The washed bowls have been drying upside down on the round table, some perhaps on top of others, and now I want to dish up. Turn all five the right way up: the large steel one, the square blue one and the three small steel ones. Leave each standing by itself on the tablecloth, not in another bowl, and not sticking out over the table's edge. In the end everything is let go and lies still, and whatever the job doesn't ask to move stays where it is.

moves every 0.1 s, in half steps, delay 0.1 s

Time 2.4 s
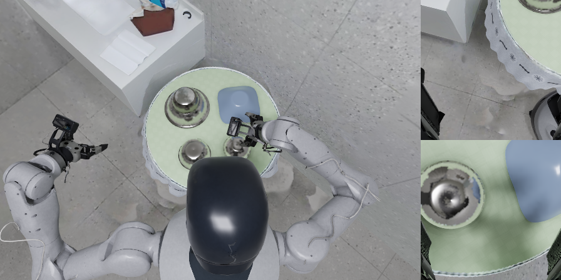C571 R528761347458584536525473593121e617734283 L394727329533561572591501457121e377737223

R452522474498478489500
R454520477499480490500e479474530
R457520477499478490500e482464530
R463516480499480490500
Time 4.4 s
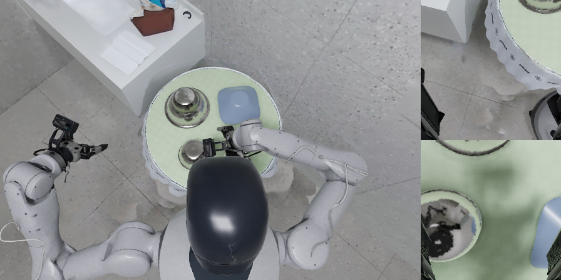C571 R509771336466592519486475596121e605721297 L394727329533561572591501457121e377737223

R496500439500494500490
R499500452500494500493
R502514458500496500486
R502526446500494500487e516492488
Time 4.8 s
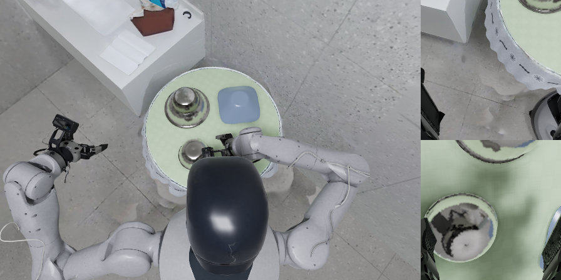C571 R508771327465592518483474595110e607721295 L394727329533561572591501457121e377737223

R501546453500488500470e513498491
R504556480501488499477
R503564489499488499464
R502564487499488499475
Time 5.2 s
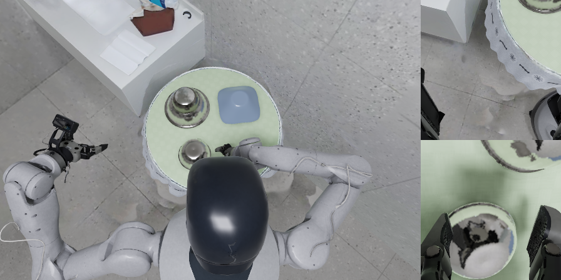C571 R507779320463591516476473593075e609722293 L394727329533561572591501457121e377737223

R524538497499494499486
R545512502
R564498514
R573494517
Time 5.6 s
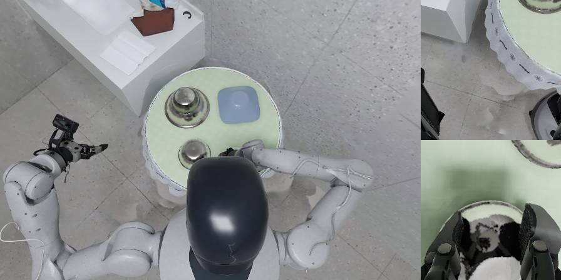C571 R513786319463592513471475592056e613725290 L394727329533561572591501457121e377737223

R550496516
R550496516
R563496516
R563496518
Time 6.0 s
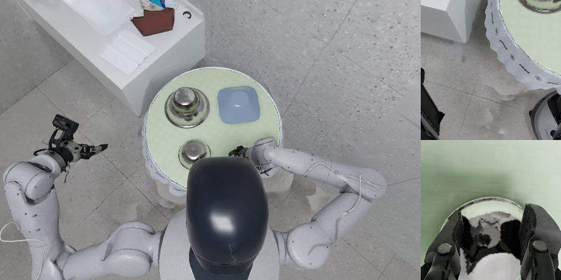C571 R523785322462592513471475592056e620723282 L394727329533561572591501457121e377737223

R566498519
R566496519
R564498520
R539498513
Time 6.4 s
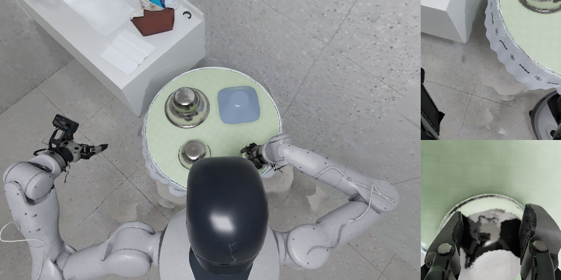C571 R535785324462592513471475592056e626722273 L394727329533561572591501457121e377737223

R531498510
R532500509
R534500510
R528500507
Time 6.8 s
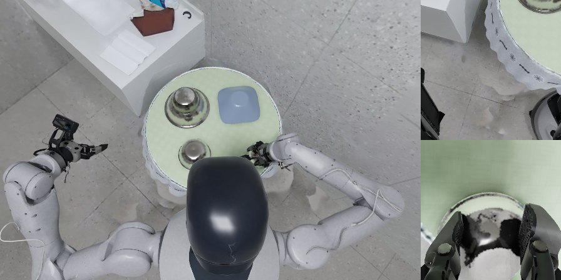C571 R541785326462592514471474592056e628722269 L394727329533561572591501457121e377737223

R522500507
R520500507
R520500507
R521500505
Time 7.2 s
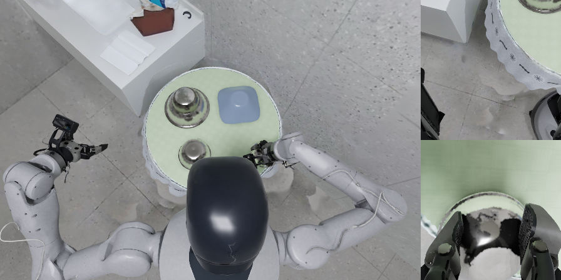C571 R545784327462592514471474592056e629722267 L394727329533561572591501457121e377737223

R521502505
R514502503
R508502503
R504500502e500490500
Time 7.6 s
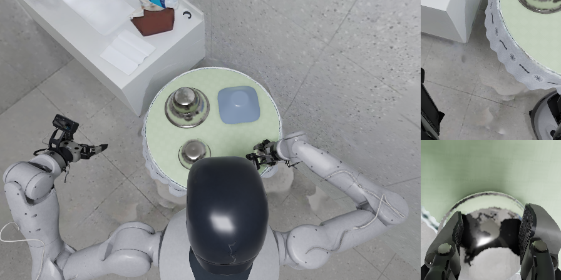C571 R547784327462592514472474592056e630721265 L394727329533561572591501457121e377737223

R504500502e500490500
R504500502
R504500502
R504500502
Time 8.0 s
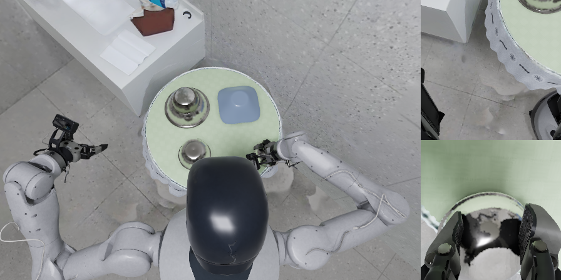C571 R548784327462592514472474592056e630720265 L394727329533561572591501457121e377737223

hold
hold
hold
hold
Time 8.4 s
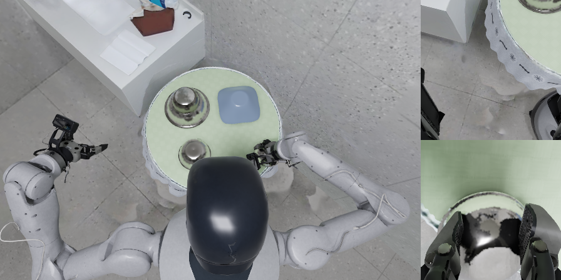C571 R548784328463592514472474592056e630720265 L394727329533561572591501457121e377737223

hold
R492472497
R485440495
R487442498492508510500
R493462501485516519500
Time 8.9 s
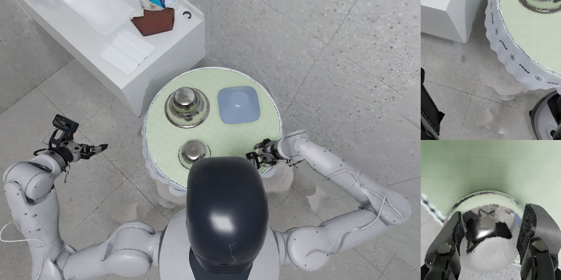C571 R547778326462592512474476594056e630719265 L394727329533561572591501457121e377737223

R506478503481522523500
R507482502479522525500
R511486501478524523500
R510488499479524522500
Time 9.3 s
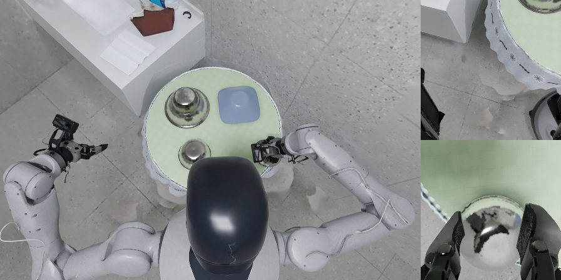C571 R547773326448585506490487599056e631718262 L394727329533561572591501457121e377737223

R514488498481522523500
R516490496479522525500
R519492497478522523500
R517492495478522523500
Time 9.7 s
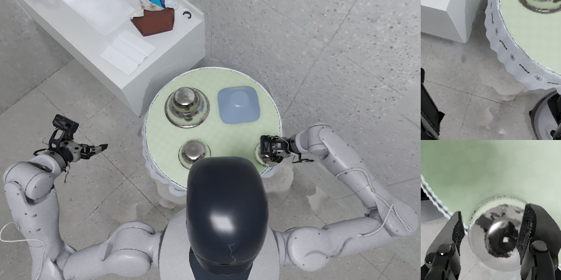C571 R549770326435576503507502600056e633718257 L394727329533561572591501457121e377737223

R520490495478524523500
R523492495478524523500
R523492495478522523504
R523492495478522523500
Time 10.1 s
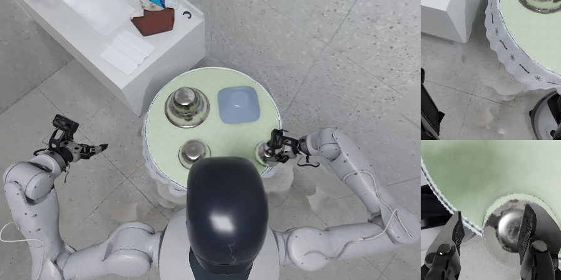C571 R553768325424565503521520596057e634719251 L394727329533561572591501457121e377737223

R524494494478522523500
R526496493478522523500
R524496494478522523500
R524496494478524523500
